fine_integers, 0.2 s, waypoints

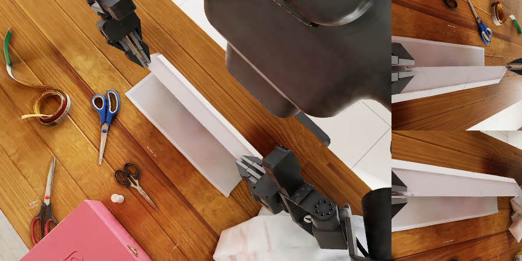R 108 -258 124, -1 64 -77, 100 0 -1, 9. L 108 89 127, 0 -74 -67, -100 1 0, 9. Camera 254 91 754, -18 -20 -96, -74 67 0
10832,-25831,12419,-18186,-18128,-6481,871,10789,8912,12735,17197,-17320,7649,869

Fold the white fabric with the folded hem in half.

13508,-25693,10439,-18121,-18155,-6519,0,13532,8889,10588,17221,-17328,7681,0
